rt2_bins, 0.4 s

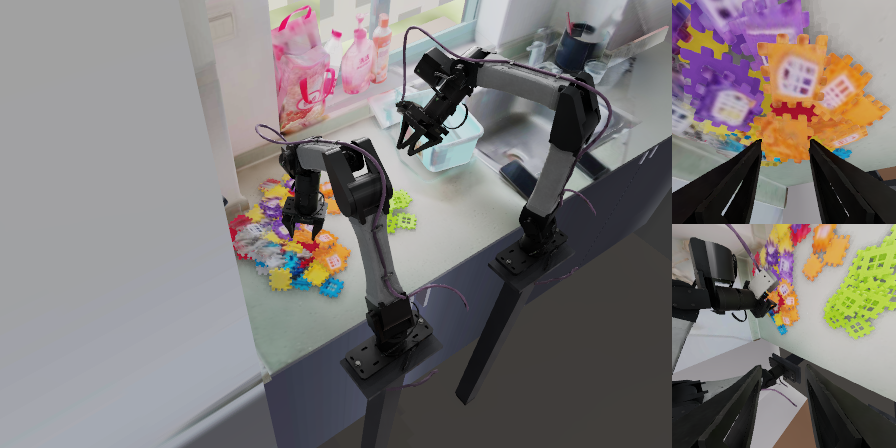R 294 -38 258, 5 70 -72, -8 -71 -70, 44. L 352 224 60, -11 19 -98, -70 -71 -6, 47. Camera -376 655 1093, 52 -38 -76, -58 -81 1

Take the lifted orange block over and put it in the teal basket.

0 128 132 123 128 128 128 130 126 117 143 117 120 180 251
